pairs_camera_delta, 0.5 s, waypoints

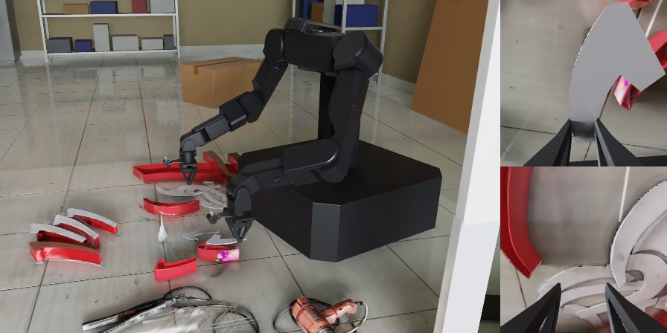R -264 60 2138, -1 95 32, -27 -31 91, 46. L -38 229 1606, -1 94 34, -43 -31 84, 24. Base. Camera 892, 0 -94 -34

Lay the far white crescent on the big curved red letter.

R: position x=-16 y=+20 z=+76 rotation rx=+2.1 ry=+4.4 rz=+0.5 grip=+1 | L: position x=+3 y=+18 z=+38 rotation rx=+0.4 ry=+0.4 rz=-0.9 grip=-24 | base forward=+0 left=+0 turn_left=+0.0
